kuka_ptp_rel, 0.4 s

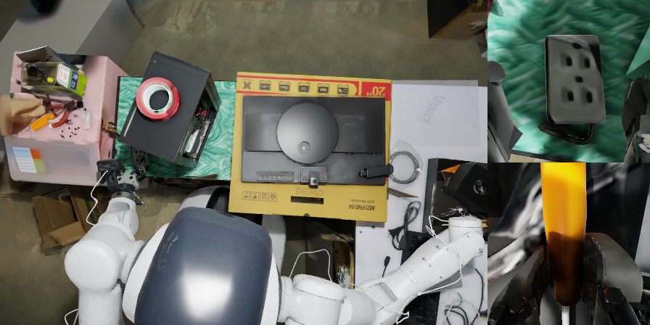R joints -90 -41 126 -74 -51 38 62, 274 -784 80, 17 -55 -82, -96 -29 0, 22. L joints 149 -94 -106 -135 68 3 -14, 204 382 78, 78 26 -57, 36 -93 7, 71. Camera 236 -35 1182, 5 3 -100, 25 -97 -2

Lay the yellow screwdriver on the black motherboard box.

R: PTP_REL {A1 0.05, A2 -0.01, A3 0.12, A4 -0.13, A5 -0.17, A6 -0.03, A7 0.19}
R: GRIP(46.4)
L: PTP_REL {A1 -2.65, A2 -0.39, A3 2.70, A4 5.27, A5 4.15, A6 1.09, A7 3.91}
L: GRIP(71.7)
